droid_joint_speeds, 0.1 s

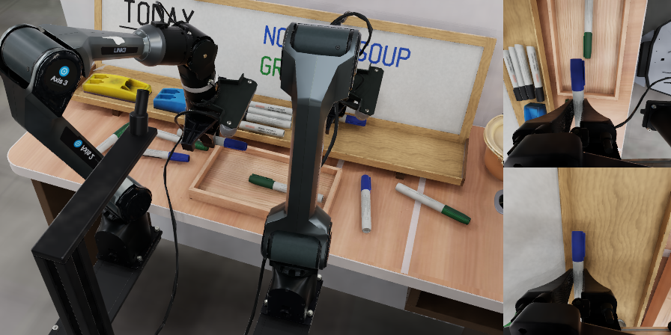R joints 3 106 -66 -2 34 97, 411 -104 55, 37 2 -93, -93 -4 -37, 17. L joints -26 69 -40 5 55 62, 201 81 99, 19 -1 -98, -98 -3 -19, 16. Camera -516 -281 765, 68 27 -68, 36 -93 0

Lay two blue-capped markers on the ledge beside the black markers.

[0.01, -0.02, 0.01, 0.00, 0.01, 0.01, 0.69, -0.26, 0.42, -0.33, 0.07, -0.04, -0.30, 1.00]
